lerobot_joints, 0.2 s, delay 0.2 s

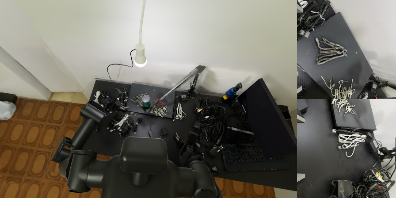R joints 43 -36 8 -132 -53 17 -36, 278 -240 86, 72 1 -69, -17 -97 -20, 82. L joints -8 36 -15 -119 15 60 -30, 463 173 156, 50 -50 -71, -71 -71 0, 107. Camera 4 -14 1261, 41 2 -91, 9 -100 2
{"right_j1.pos": 43.2, "right_j2.pos": -35.9, "right_j3.pos": 7.7, "right_j4.pos": -132.0, "right_j5.pos": -52.8, "right_j6.pos": 17.2, "right_j7.pos": -35.7, "right_grip.pos": 77, "left_j1.pos": -8.1, "left_j2.pos": 36.4, "left_j3.pos": -15.4, "left_j4.pos": -119.0, "left_j5.pos": 15.3, "left_j6.pos": 60.2, "left_j7.pos": -30.4, "left_grip.pos": 100}

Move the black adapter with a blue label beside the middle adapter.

{"right_j1.pos": 61.2, "right_j2.pos": -28.1, "right_j3.pos": -7.6, "right_j4.pos": -131.4, "right_j5.pos": -45.7, "right_j6.pos": 13.0, "right_j7.pos": -30.7, "right_grip.pos": 78, "left_j1.pos": -8.1, "left_j2.pos": 36.4, "left_j3.pos": -15.4, "left_j4.pos": -119.0, "left_j5.pos": 15.3, "left_j6.pos": 60.2, "left_j7.pos": -30.4, "left_grip.pos": 100}
